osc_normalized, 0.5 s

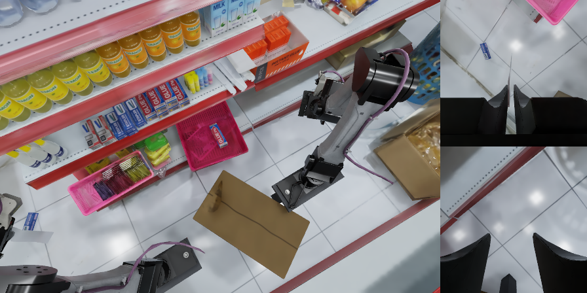R 227 -495 324, 48 -41 -78, -64 -77 0, 61. L 292 565 501, 46 -11 -88, -72 -63 -30, 7. Camera 14 59 1154, 30 -17 -94, -50 -87 0

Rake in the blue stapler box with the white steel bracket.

[0.000, 0.000, 0.000, 0.000, 0.000, 0.000, -0.43, 0.208, 0.348, -0.206, 0.016, -0.185, 0.065, 1.00]
